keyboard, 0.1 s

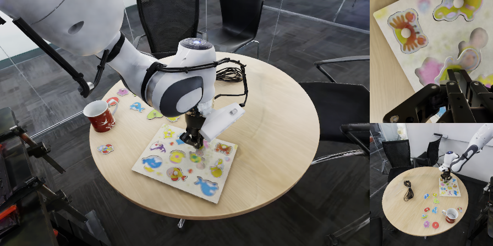R -5 540 409, -2 100 0, -74 -2 -67, 13. Camera 589, -7 73 68, 100 9 0

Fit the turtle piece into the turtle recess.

> d1 f4 s4 q2 x12
